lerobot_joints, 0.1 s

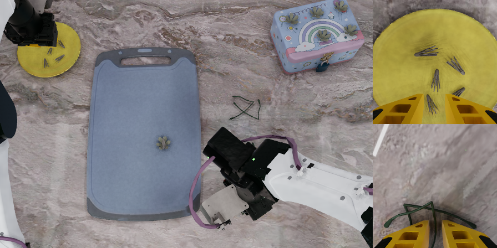R joints 48 95 48 -41 0 -76, 173 -111 12, 2 2 -100, 82 57 2, 12. L joints 4 143 131 -69 1 4, 516 335 48, 13 0 -99, -1 -100 0, 19. Camera -1 -10 871, 36 2 -93, 1 -100 -2
{"right_j1.pos": 48.1, "right_j2.pos": 94.7, "right_j3.pos": 47.8, "right_j4.pos": -41.4, "right_j5.pos": -0.2, "right_j6.pos": -76.4, "right_grip.pos": 13, "left_j1.pos": 3.7, "left_j2.pos": 143.1, "left_j3.pos": 130.7, "left_j4.pos": -69.3, "left_j5.pos": 1.0, "left_j6.pos": 4.3, "left_grip.pos": 21}

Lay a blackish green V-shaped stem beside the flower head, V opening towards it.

{"right_j1.pos": 47.9, "right_j2.pos": 96.5, "right_j3.pos": 47.9, "right_j4.pos": -41.1, "right_j5.pos": -0.2, "right_j6.pos": -76.2, "right_grip.pos": 2, "left_j1.pos": 3.7, "left_j2.pos": 143.1, "left_j3.pos": 130.7, "left_j4.pos": -69.3, "left_j5.pos": 1.0, "left_j6.pos": 4.3, "left_grip.pos": 20}
